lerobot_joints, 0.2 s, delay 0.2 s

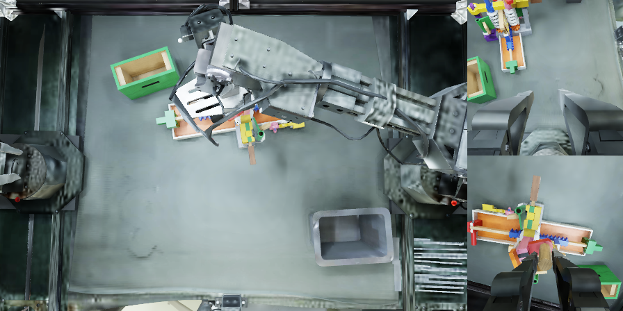R joints -15 26 -37 1 100 57, 112 3 223, 0 0 -100, -34 94 0, 17. L joints -1 -63 32 1 77 -1, 8 309 319, 0 -69 -73, -100 1 0, 26. Camera -5 -7 717, 7 1 -100, 1 -100 0
{"right_j1.pos": -15.2, "right_j2.pos": 26.0, "right_j3.pos": -37.4, "right_j4.pos": 0.5, "right_j5.pos": 99.6, "right_j6.pos": 56.8, "right_grip.pos": 26, "left_j1.pos": -1.3, "left_j2.pos": -63.2, "left_j3.pos": 32.0, "left_j4.pos": 1.0, "left_j5.pos": 76.9, "left_j6.pos": -0.8, "left_grip.pos": 41}

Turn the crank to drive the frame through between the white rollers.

{"right_j1.pos": -16.6, "right_j2.pos": 28.0, "right_j3.pos": -39.5, "right_j4.pos": 0.2, "right_j5.pos": 100.0, "right_j6.pos": 74.4, "right_grip.pos": 17, "left_j1.pos": -1.3, "left_j2.pos": -63.2, "left_j3.pos": 32.0, "left_j4.pos": 1.0, "left_j5.pos": 76.9, "left_j6.pos": -0.8, "left_grip.pos": 41}
